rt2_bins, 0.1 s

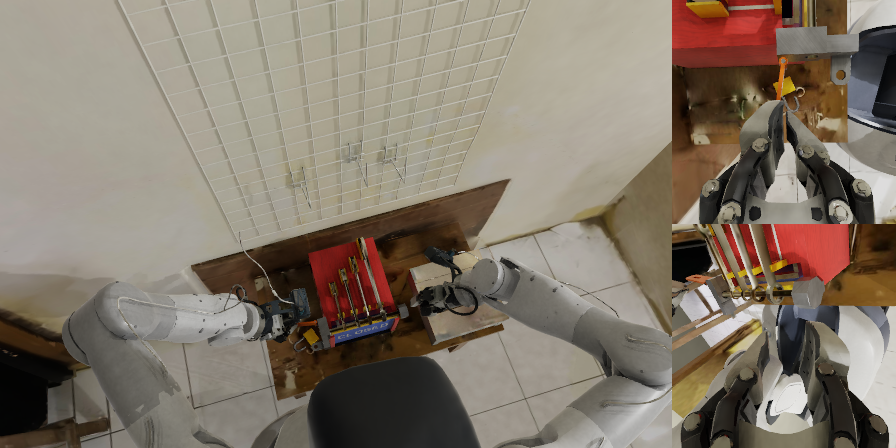R 381 -152 253, 2 59 -80, -5 -80 -60, 26. L 339 157 211, 13 -57 -81, -97 -25 2, 0. Camera 54 43 1481, 41 1 -91, 0 -100 -1

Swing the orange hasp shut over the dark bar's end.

0 128 128 128 128 128 128 204 133 131 127 130 127 129 255
